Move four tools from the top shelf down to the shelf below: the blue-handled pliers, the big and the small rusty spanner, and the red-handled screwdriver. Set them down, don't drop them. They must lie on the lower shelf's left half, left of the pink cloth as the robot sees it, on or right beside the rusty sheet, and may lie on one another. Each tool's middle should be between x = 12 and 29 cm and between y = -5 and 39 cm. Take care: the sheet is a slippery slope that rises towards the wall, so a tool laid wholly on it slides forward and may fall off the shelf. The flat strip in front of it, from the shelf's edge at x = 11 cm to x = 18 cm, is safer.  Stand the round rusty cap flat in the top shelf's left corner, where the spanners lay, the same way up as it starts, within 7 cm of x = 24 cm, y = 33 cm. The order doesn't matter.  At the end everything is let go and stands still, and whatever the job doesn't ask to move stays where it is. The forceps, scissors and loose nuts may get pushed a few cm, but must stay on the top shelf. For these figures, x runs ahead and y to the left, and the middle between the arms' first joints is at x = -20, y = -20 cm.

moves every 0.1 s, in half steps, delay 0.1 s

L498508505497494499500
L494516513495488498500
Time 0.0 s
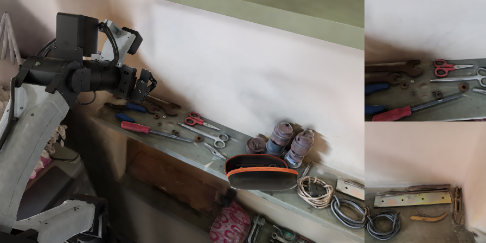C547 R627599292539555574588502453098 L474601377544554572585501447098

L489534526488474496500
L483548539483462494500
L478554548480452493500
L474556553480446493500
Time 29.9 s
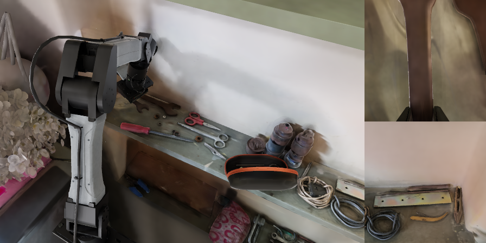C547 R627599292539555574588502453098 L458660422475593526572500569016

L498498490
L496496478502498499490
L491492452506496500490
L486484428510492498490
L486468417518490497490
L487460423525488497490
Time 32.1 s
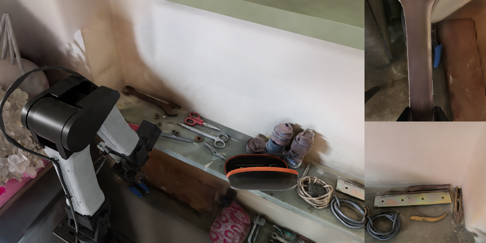C547 R627599292539555574588502453098 L456691373469584544559481578016

L522566496526484490490
L520566492525486488490
L522562491527486487490
L522562489526488485490
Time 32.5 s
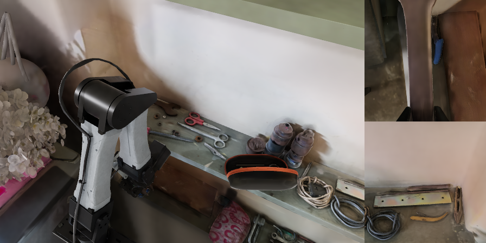C547 R627599292539555574588502453098 L460705370469582548557476579016

L522560485528490484490
L519560484527490483490
L521558483529492482490
L523556487530492479490
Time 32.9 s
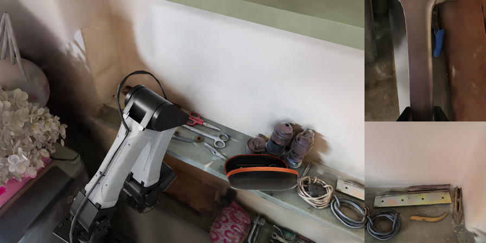C547 R627599292539555574588502453098 L463718365472580553556469577016

L525556488533494474490
L521554487532494472490
L522556489529496471490
L524554495531496470490
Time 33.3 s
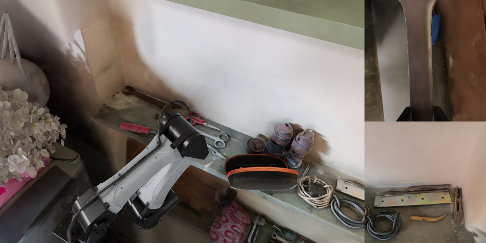C547 R627599292539555574588502453098 L467732360479576562554456572016

L529556502529496469490
L527556504527496470490
L525554509524496473490
L524554512521496477490
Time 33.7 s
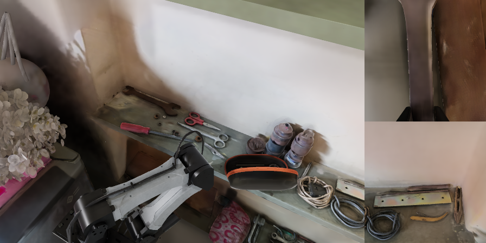C547 R627599292539555574588502453098 L472745359491571570548441565016

L526554516518496480490
L527554519515496483490
L529552523514498486490
L527552524511498489490
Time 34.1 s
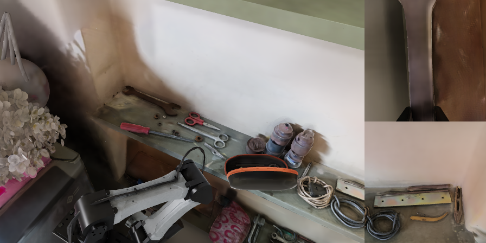C547 R627599292539555574588502453098 L479757363499565576540430559016

L526550526510498492490
L524550529507498497490
L526548533506498500490
L524548533505498502490
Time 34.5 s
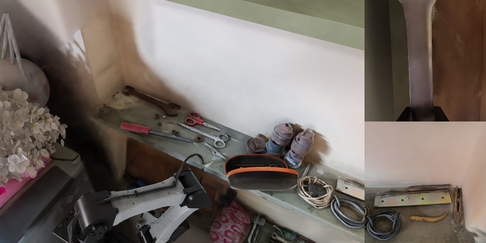C547 R627599292539555574588502453098 L489766368506559580533423555016

L518544534502496506490
L509540529499498509490
L500534522498498512490
L494530517496498512490
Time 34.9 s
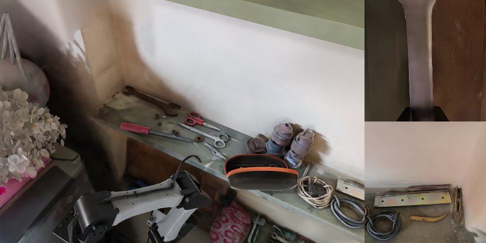C547 R627599292539555574588502453098 L497773375507556583529420552016

L491528510494500511490
L488524507494500511490
L486524503493500509490
L490522502495500509490
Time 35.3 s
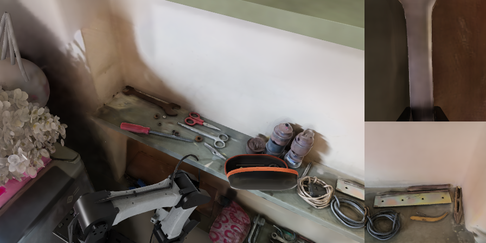C547 R627599292539555574588502453098 L499776379505556583530420552016

L489518500494500507490
L487518499492502507490
L484520498490502508490
L486522497490502508490
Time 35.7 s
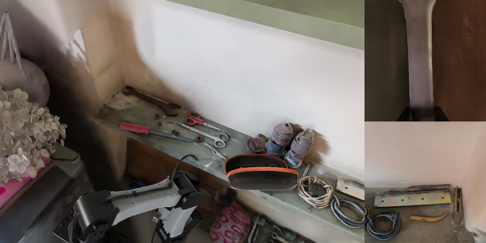C547 R627599292539555574588502453098 L500778380504557582531421553016

L487518494491502506490
L486514491491502506490
L483512490493502505490
L483510490493502505490
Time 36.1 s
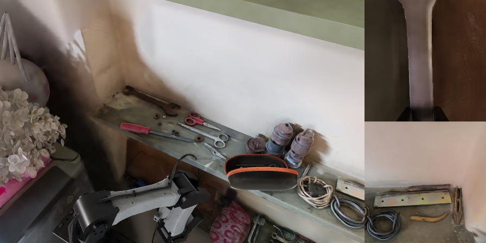C547 R627599292539555574588502453098 L500779381503558581532423554016

L484508491494502502490
L486506493
L486506493
L491504495
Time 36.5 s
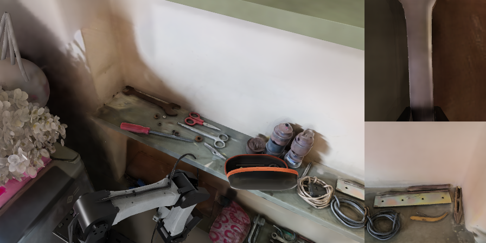C547 R627599292539555574588502453098 L500780381503560580533424556016

L496502495
hold
hold
L503496503
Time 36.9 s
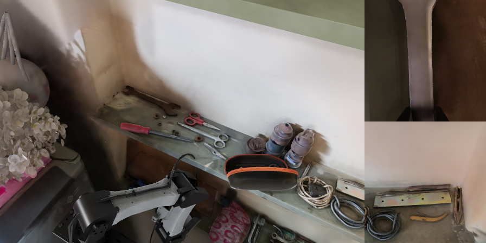C547 R627599292539555574588502453098 L498781380503561579534425556016

L503496503
hold
hold
hold
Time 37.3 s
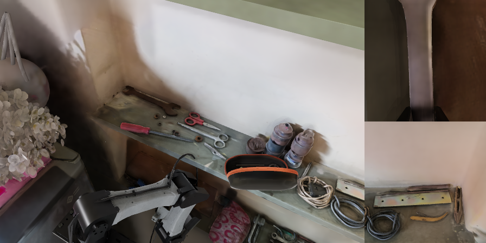C547 R627599292539555574588502453098 L499780380503560580534424556016

L501504502499500503490
L501508504497500503490
L501512502495500504490
L498516501493500505490
L500514500493500505490
L497512497495500504490
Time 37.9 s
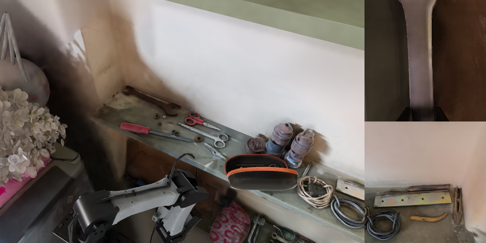C547 R627599292539555574588502453098 L499781381503561579534425557016

L496510495495500504514
L497508497497500503512
L497508497497500503510
L497508499
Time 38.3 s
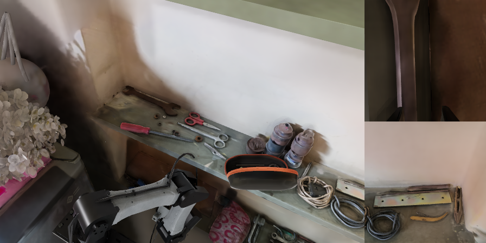C547 R627599292539555574588502453098 L499782380502562578535426558027

L494508496
L493508494
L490492491502500499500
L489478489509500496500
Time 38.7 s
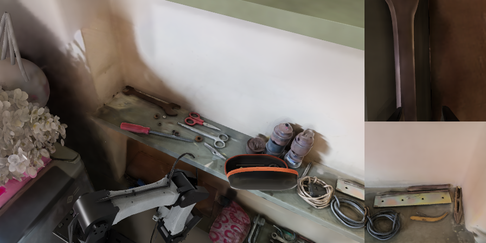C547 R627599292539555574588502453098 L499782381502562578535426558027

L476458477513498495500
L461442468517498495500
L455434464516496496500
L465430471516496496500
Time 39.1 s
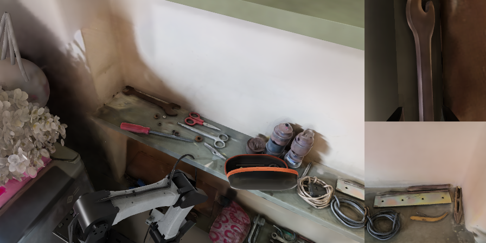C547 R627599292539555574588502453098 L490779374500562579537427557027

L475426480515496494500
L481424486514494492500
L477418486510494494500
L471416481509494496500
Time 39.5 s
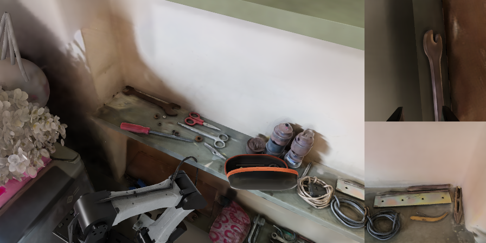C547 R627599292539555574588502453098 L480771367497561579541429557027

L460396480507492501500
L455382479505490507500
L461362490504488509500
L473352502502488510500
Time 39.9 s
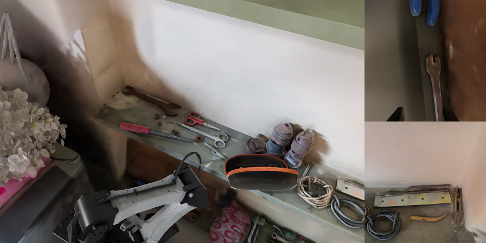C547 R627599292539555574588502453098 L470757361490563577546434560027

L485348517499486509500
L489350526496484510500
L485356534492482512495
L479362534486482514495
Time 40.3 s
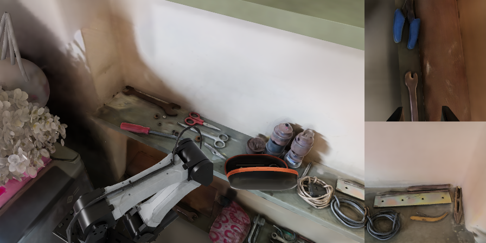C547 R627599292539555574588502453098 L468732363482563575544437564026

L466370529481486516494
L455378522474488517500
L442386512472492516500
L438390506469496514500
